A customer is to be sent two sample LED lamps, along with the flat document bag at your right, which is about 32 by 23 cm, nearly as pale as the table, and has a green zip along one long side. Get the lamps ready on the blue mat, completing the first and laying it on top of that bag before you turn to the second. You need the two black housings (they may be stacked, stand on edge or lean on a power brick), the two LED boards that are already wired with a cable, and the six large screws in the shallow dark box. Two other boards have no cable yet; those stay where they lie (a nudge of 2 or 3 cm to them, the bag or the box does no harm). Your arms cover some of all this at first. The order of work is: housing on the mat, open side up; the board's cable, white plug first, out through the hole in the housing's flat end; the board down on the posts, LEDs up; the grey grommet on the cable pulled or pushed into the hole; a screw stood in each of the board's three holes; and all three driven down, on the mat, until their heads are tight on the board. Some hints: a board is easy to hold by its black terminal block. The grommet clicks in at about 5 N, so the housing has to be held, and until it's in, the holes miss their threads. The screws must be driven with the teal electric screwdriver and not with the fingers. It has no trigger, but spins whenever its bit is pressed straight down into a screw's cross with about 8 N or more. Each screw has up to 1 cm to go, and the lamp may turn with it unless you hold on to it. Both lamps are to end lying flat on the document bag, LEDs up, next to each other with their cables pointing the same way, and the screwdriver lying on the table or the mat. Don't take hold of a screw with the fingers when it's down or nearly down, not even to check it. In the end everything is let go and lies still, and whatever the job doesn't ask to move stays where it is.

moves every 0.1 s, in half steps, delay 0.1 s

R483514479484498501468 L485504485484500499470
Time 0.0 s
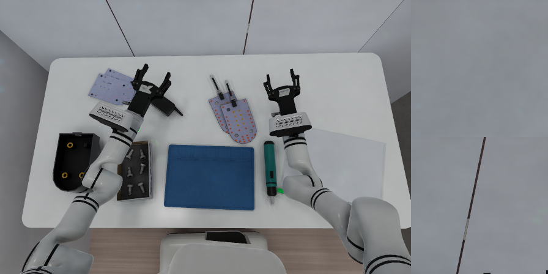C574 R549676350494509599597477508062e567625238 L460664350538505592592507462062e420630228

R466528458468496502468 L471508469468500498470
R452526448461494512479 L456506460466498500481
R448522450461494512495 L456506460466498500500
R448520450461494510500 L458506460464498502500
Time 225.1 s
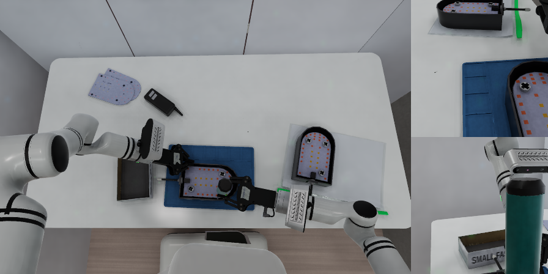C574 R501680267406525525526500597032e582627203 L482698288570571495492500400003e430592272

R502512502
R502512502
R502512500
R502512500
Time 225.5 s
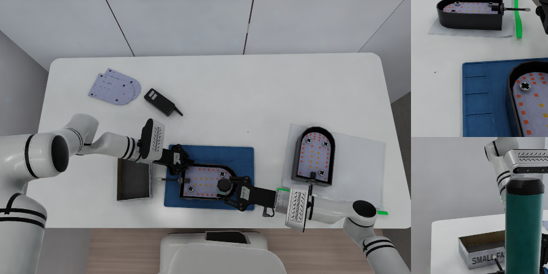C574 R501680267406524525525500597032e582627204 L482698288570571495492500400003e430592272

R502512500
R502512500
R502512500
R502512500
R502512500
R504512500
R502484500500500498490
R498456500500500500490
R470458503
R436470503504500502490
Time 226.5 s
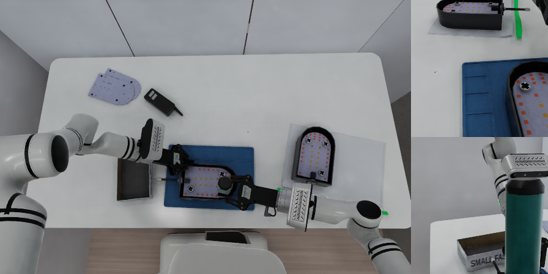C574 R501676267407526525526500596032e584626202 L482698288570571494492500400003e430592272

R450482500e476512493
R452486500
R450492506
R444488503
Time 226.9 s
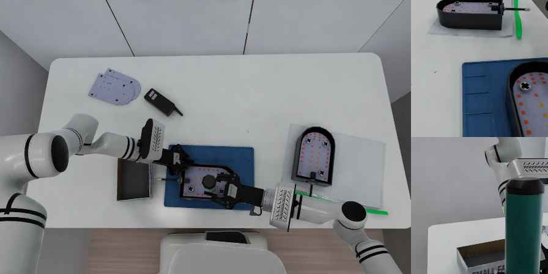C574 R492674268407526526527499596032e580628200 L482698288570571494492500400003e430592272

R460490502
R466490500
R468494500500500504490
R470494501
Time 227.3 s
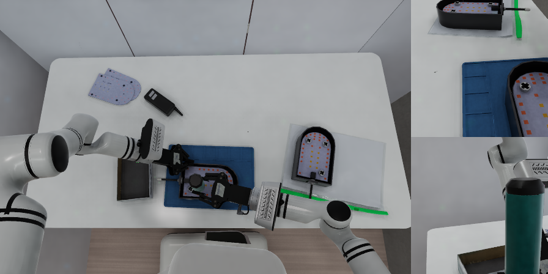C574 R484674269407525527527499596032e577630201 L482698288570571494492500400003e430592272

R476496499
R480496499
R480494499e505498512
R480494499e507498512
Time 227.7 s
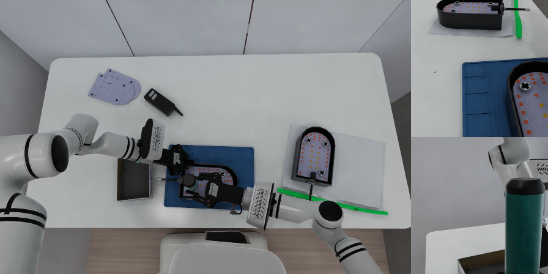C574 R481674269407524527528500596032e575631202 L482698288570571494492500400003e430592272

R480498497
R486496497
R490494498
R494494498
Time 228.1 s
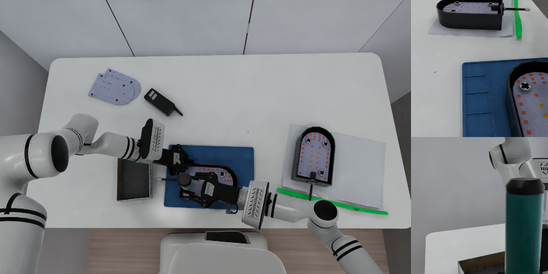C574 R479675270407525527528500596032e575631203 L482698288570571494492500400003e430592272

R494494498
R494494498
R494492498
R496494498
R496496498
R498498498
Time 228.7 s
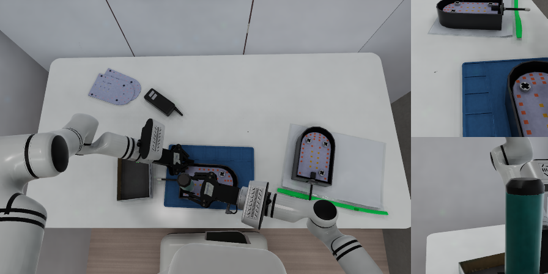C574 R478674269407524526527500596032e575631203 L482698288570571494492500400003e430592272

R498498500
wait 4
R500506500
R500510500
R502514500
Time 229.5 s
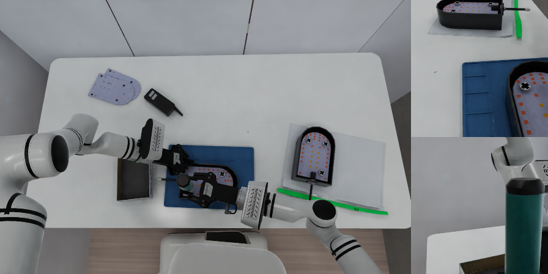C574 R478674269407524526527500596032e575631204 L482698288570571494492500400003e430592272

R502516500
R502516500498500498490
R504516500e512496511
R506518500500500496490e514494509
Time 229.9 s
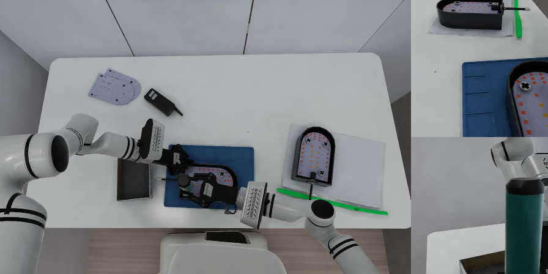C574 R478676269406524526527500596032e574631204 L482698288570571495492500400003e430592272

R508520498500500492490
R508518500500500494490
R506510500
R506510500
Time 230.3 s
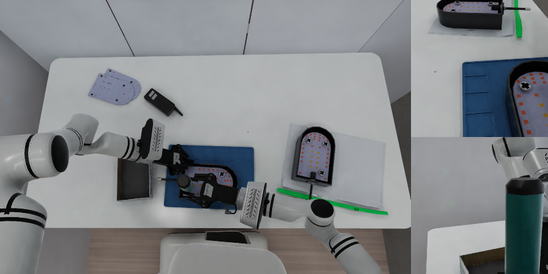C574 R478678269407525526526500596032e576631206 L482698288570571495492500400003e430592272

R504508500
R504508500
R504506500
R504506500
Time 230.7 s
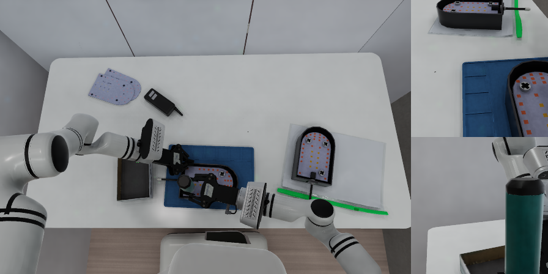C574 R478679269407526526526499596032e575631206 L482698288570571495492500400003e430592272

R504506502
R502508502
R502510500
R502508500
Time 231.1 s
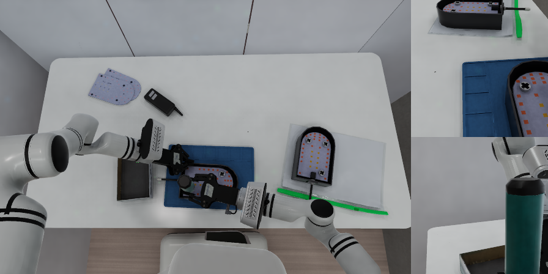C574 R478679269407525526527499596032e575631206 L482698288570571495492500400003e430592272

R502506502e510496508
R502504502e512496509
R502508502
R502512502
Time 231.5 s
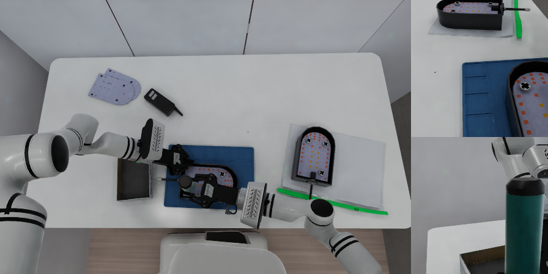C574 R478679269407525526527500596032e576630207 L482698288570571494492500400003e430592272

R502510502
R502512502
R502514502
R502512502
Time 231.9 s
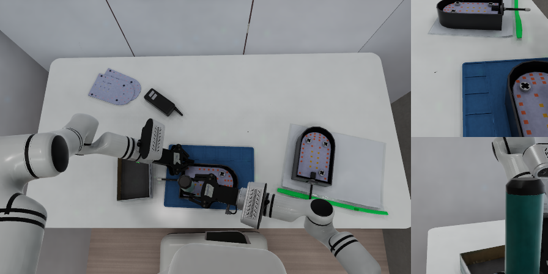C574 R478680269406524526526500596032e576630207 L482698288570571495492500400003e430592272

R504512500e508496504
R504512500
R504514500
R504512500
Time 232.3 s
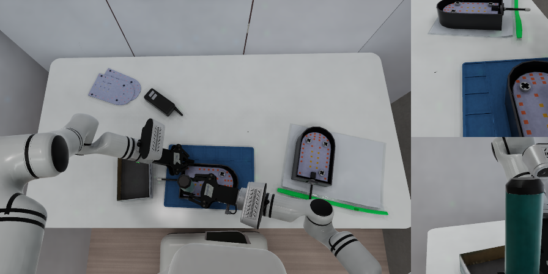C574 R478680269406524526527500596032e576630208 L482698288570571495492500400003e430592272

R504512500
R504512500
R504512500
R504512500
R504512500
R502490500 L500500500500500500519
R502466500500500498490 L500500500500500500519
R508456500494500498490 L500500500500500500514
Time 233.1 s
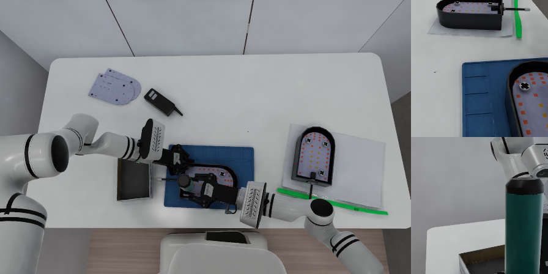C574 R478678269407526526527500596032e579629208 L482698288570571494492500400012e430592272

R514454501486500495490
R520466499480498491490
R528482497473498487490
R534494500471500485490 L482480503
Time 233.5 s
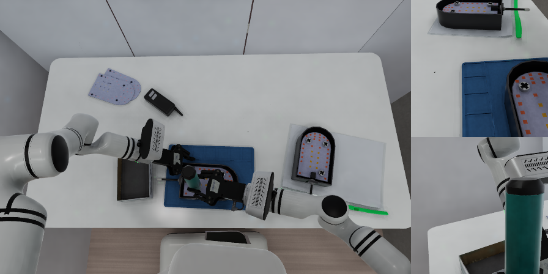C574 R484673270409535524530513595032e589622212 L482698288570571494492500400020e430591272

R534496500473500485490e545446556 L462462504
R530500497475500485490e534450550 L447454512
R524500497479502487490 L443456513
R518500497482502489490 L447460516
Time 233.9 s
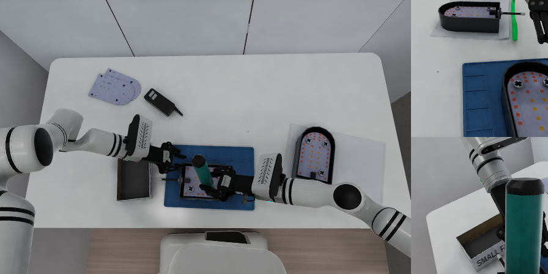C574 R491674271415550518536529589032e599612223 L474691289570571494492500400020e426586273

R518502495483502487490 L447462516
R522504497481502487490 L443460517
R522504497483502487490 L441460517
R522506497481504487490 L441460517
